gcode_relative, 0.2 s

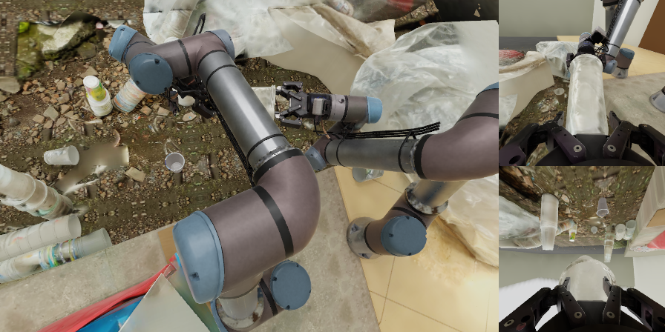R 494 84 433, 40 91 -14, -92 40 -1, 67. L 543 198 405, -31 -73 -61, -93 37 2, 87. Camera 173 378 1125, 21 -24 -95, -33 -93 16

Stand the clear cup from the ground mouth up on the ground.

T1 G91 G1 X-0.1 Y-0.3 Z0.4 A0.0 B0.0 C0.0 S87.2
T2 G91 G1 X5.6 Y12.8 Z13.0 A0.0 B0.0 C0.0 S87.6
